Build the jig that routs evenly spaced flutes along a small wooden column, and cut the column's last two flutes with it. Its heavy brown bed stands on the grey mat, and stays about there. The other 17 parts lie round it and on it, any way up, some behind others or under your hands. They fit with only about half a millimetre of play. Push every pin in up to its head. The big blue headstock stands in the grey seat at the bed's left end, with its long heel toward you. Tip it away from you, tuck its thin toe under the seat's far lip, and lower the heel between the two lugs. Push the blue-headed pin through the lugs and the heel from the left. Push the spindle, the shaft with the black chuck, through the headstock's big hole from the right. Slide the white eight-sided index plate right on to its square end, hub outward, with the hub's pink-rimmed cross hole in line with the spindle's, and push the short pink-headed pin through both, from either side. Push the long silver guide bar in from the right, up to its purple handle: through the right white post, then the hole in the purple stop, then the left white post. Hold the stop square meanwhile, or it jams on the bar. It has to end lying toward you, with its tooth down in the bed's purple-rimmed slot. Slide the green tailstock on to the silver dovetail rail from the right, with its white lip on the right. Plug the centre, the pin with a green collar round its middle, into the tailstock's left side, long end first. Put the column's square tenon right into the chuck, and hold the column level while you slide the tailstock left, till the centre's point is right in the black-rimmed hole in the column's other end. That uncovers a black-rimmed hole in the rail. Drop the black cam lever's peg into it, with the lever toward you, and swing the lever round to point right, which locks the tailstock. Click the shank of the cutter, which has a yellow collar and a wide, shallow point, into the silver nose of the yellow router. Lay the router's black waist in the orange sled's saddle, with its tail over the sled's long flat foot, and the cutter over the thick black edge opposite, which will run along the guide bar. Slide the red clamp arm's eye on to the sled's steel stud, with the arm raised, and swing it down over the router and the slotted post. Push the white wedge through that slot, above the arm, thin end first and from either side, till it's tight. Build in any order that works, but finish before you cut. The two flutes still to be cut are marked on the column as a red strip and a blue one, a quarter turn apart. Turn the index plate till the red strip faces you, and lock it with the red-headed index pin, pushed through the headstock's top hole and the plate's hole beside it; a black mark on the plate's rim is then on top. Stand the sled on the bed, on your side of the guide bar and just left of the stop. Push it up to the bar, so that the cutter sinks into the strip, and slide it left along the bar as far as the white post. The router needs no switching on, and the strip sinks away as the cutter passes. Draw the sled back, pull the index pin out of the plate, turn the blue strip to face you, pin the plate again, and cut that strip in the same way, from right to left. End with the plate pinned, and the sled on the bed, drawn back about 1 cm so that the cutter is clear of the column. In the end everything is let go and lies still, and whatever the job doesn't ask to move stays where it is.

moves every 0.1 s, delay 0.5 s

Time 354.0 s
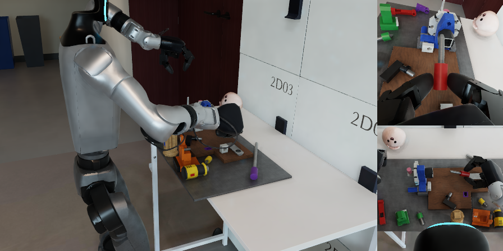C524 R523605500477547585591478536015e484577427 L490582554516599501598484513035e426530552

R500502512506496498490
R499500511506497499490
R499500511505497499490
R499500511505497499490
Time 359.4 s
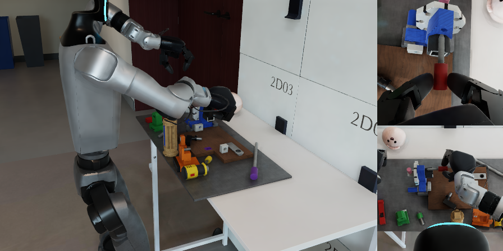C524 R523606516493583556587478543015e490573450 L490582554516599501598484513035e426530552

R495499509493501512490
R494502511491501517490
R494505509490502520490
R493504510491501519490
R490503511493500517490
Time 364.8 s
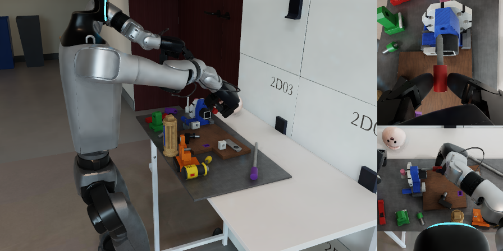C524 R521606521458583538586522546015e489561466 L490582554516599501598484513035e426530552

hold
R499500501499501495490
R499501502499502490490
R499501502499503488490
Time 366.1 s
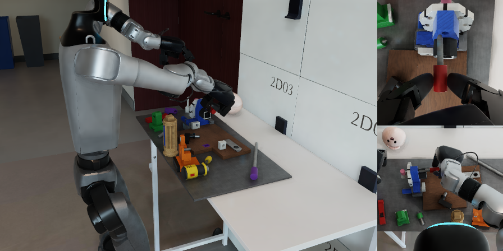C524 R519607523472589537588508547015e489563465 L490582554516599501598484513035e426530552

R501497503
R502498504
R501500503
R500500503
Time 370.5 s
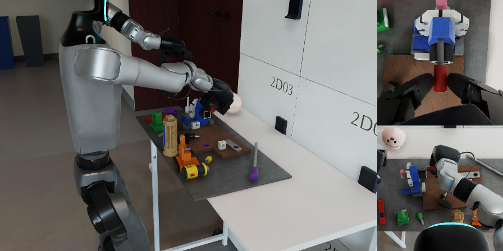C524 R519607526476589539589504546015e487563468 L490582554516599501598484513035e426530552

R501504500504500501490
R500503499502504501490
R498502499500506500490
R500501499498504499490
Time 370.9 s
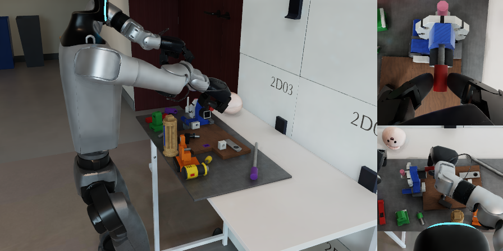C524 R518606527479589540588500548015e487564468 L490582554516599501598484513035e426530552

R502500499497501498490
R502501498497499499490
R503501498
R502501498
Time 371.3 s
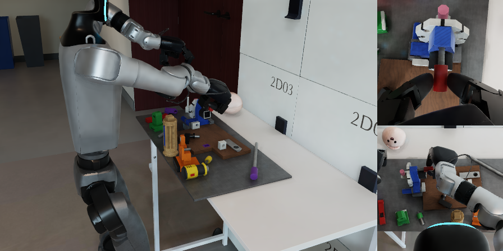C524 R518606528478588543587499548015e487565468 L490582554516599501598484513035e426530552

R503501498
R503501497
R503501497
R502501498
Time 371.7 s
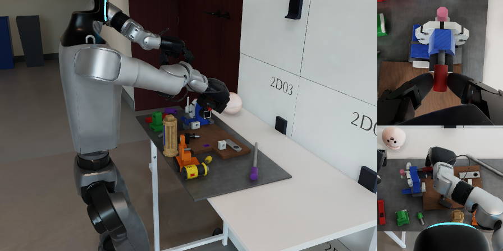C524 R517606528478588542588499547015e486565469 L490582554516599501598484513035e426530552

R502501498
R501501498
R501501498
hold
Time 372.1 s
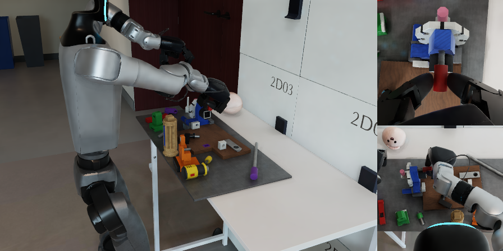C524 R517606528478588541588499548015e486564469 L490582554516599501598484513035e426530552

hold
hold
R500501500502503493490
R498500501505504487490
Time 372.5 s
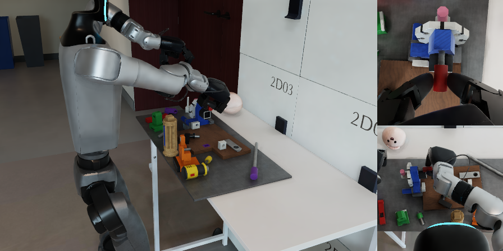C524 R518606528479589541588499548015e486565469 L490582554516599501598484513035e426530552

R499498503504501488490
R499496504501497493490
R500497506501495499490
R499498506503494501490
R498499506505497502490
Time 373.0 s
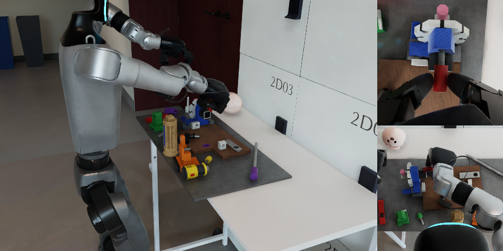C524 R518607528484589542588494546015e486565469 L490582554516599501598484513035e426530552

R497500506506499502490
R496499506505503501490
R494498507503504501490
R494498507501502501490
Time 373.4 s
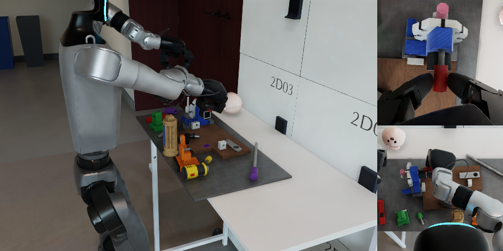C524 R518607528489589543587487548015e486568468 L490582554516599501598484513035e426530552

R494498508500498501490
R495498508500496501490
R495498508501496500490
R494498508502497500490
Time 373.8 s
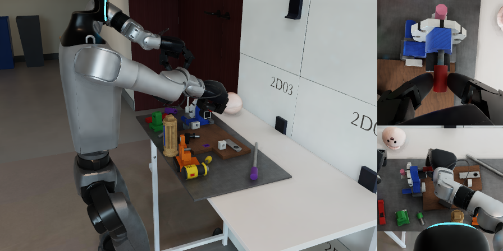C524 R518607529490588546588486546015e486568467 L490582554516599501598484513035e426530552

R494497508503497500490
R494497507502497500490
R494498507502497501490
R494498507502497501490
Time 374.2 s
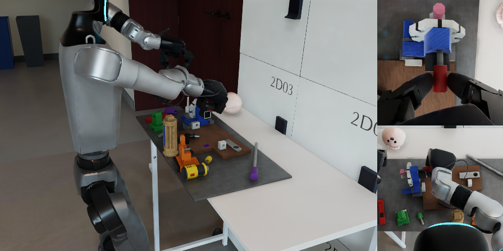C524 R518607529491589544589487545015e485567469 L490582554516599501598484513035e426530552

R494498507503497501490
R494498507503497501490
R494497508503497501490
R494498507502497501490
R494498507502497501490
R494498507502497501490
R497499504501499500490
R501500500500500500490
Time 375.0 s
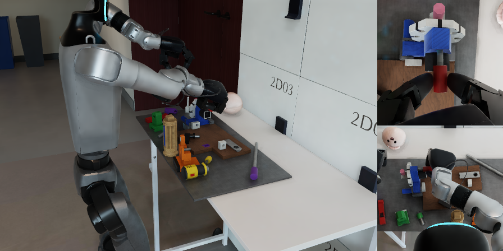C524 R518607529491589544588487545015e485567469 L490582554516599501598484513035e426530552

R501500500500500500530
R499500501500500500530
R499499501500500500525
R499499502501500500516
R499499502501499500511
R499498503501499500509
R499499502501499500507
R499499501500500500506
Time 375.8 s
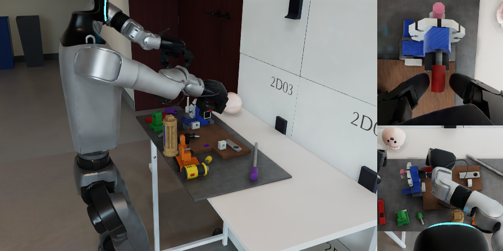C524 R518607529491590543588487545027e485567469 L490582554516599501598484513035e426530552

R500499501500500500506
R500500500500500500506
R501493497500500500505
R501486493500500501505
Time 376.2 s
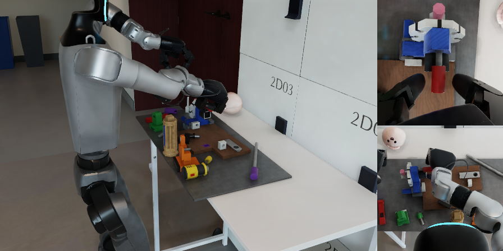C524 R518607529491589544588487545034e485567469 L490582554516599501598484513035e426530552

R501482491500500501505
R500481492501500501505
R499487496501500501505
R499493498501500501505
R499497500500500501505
R500498500500500501505
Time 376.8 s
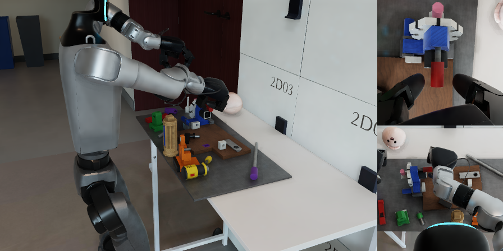C524 R519604527492590543588487545035e486566467 L490582554516599501598484513035e426530552

R500498500500501501505
R500499500501501500505
R501499500501501500505
R500499501501500500505
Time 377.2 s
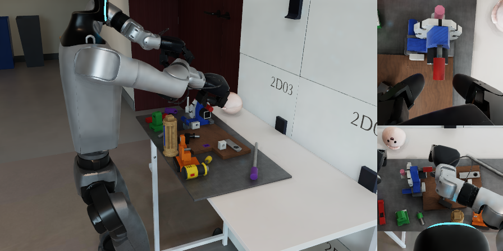C524 R519601526491590544588487546035e488565465 L490582554516599501598484513035e426530552

R500500500500500500505
R500500500500500500505
R502501498499494498494
R504503495499487495494
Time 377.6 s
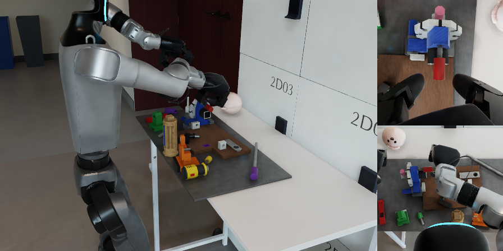C524 R519600526491590544588487545035e488565465 L490582554516599501598484513035e426530552

R504505494498482492485
R502504496498480490486
R501505496498480491479
R502506495498480491485
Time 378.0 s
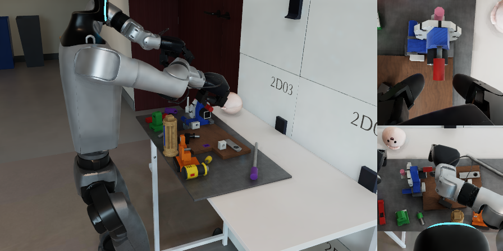C524 R519600526490589544588487545035e489565464 L490582554516599501598484513035e426530552

R502506494498480491481
R502506495498480491487
R502506495498481492494
R502506495498482492500
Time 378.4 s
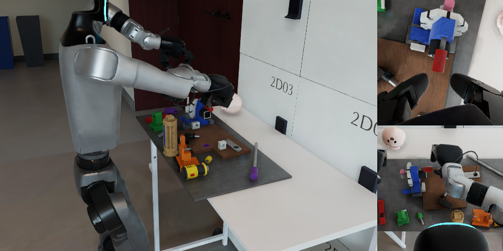C524 R521601523490591541577482561023e491564459 L490582554516599501598484513035e426530552

R502507497499488495500
R500508501499493497500
R499508503499497499500
R500508502
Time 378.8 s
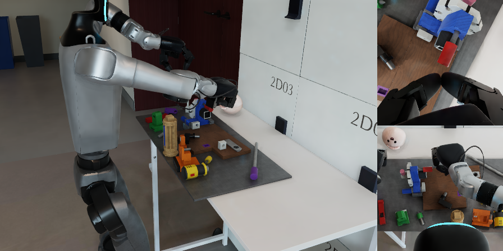C524 R521603522490593536557476579000e493563454 L490582554516599501598484513035e426530552

R501505501
R502503500
R502501499
R502501499
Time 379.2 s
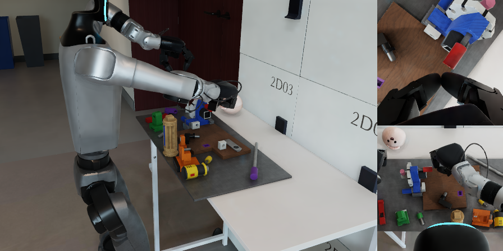C524 R521605522489593534546474585000e493563453 L490582554516599501598484513035e426530552

hold
R502501499
hold
hold
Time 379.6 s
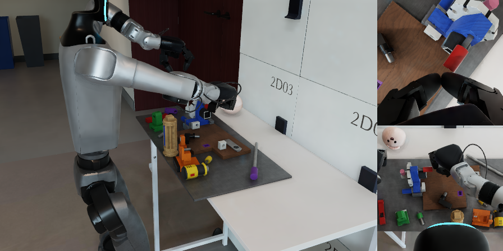C524 R521606522489594534546475585000e493564454 L490582554516599501598484513035e426530552

hold
hold
R498500503
R497500505
R497500507
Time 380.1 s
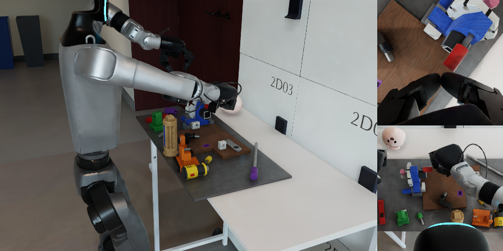C524 R521607522490594533546475585000e493564454 L490582554516599501598484513035e426530552

R497500508
R496500509
R495500509
R494499508
R492499507
R492498506501497500500
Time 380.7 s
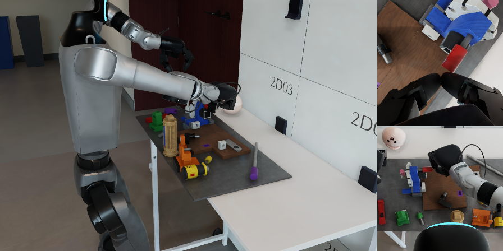C524 R521607523491594533547475585000e493565455 L490582554516599501598484513035e426530552

R492498506501497500500
R492498506501497501500
R492498506501497501500
R495499504
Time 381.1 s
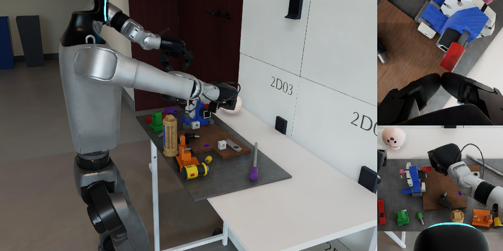C524 R522607524492594533548475584000e492565457 L490582554516599501598484513035e426530552

R499499501
hold
hold
hold
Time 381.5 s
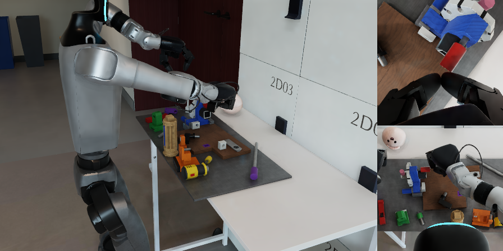C524 R520607525492594533547474585000e492565457 L490582554516599501598484513035e426530552

hold
hold
R499500501
R499500503
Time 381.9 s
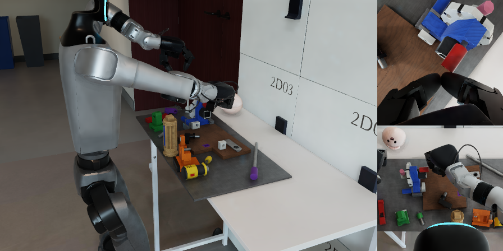C524 R520607526491594533546474585000e492565457 L490582554516599501598484513035e426530552

R499500504
R499500504
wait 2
R502500499
R502500499
hold
